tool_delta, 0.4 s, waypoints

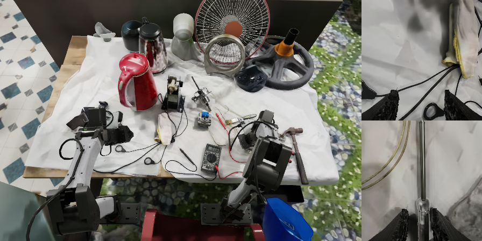R 323 956 415, -8 98 20, 95 1 30, 24. L -212 847 398, 38 83 41, 91 -42 1, 44. Camera 968, 2 87 49, 100 -2 0

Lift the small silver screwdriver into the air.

R500500500500500500476 L501499501501500501510
